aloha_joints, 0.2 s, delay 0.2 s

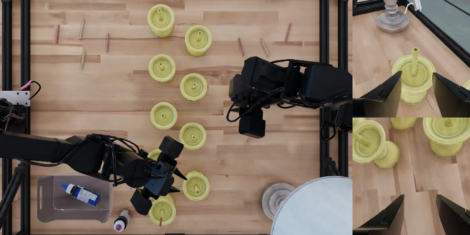R joints -14 78 52 -40 -16 1, 31 -156 117, -17 46 -87, 96 -14 -25, 31. L joints -15 103 59 14 11 6, -168 -11 134, -42 -75 -51, -88 48 1, 29. Camera -7 -5 852, 0 0 -100, 0 -100 0
[-0.269, 1.806, 1.030, 0.239, 0.194, 0.110, 0.37, -0.246, 1.362, 0.912, -0.700, -0.273, 0.012, 0.39]

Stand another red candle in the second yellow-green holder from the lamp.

[-0.269, 1.806, 1.031, 0.240, 0.194, 0.111, 0.37, -0.302, 1.381, 0.916, -0.739, -0.250, 0.043, 0.41]
